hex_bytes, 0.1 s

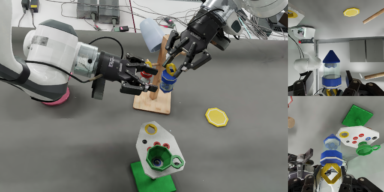R 143 439 488, -50 71 -50, 69 -2 -72, 38. L 103 489 487, 98 21 -3, 3 0 100, 62. Camera 787, 11 75 65, 99 -14 0

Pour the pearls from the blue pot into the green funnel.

800800800800800800FFF7F87FD84180B7FC802432
